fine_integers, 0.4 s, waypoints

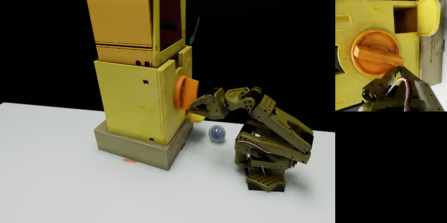R 160 -74 160, 84 -41 -36, -31 18 -93, 0. Camera 141 453 446, 13 -86 -50, -99 -12 -5
16014,-7382,16009,-11369,18610,-12592,0

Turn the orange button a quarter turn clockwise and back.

15634,-8592,14931,-10801,19130,-12990,0
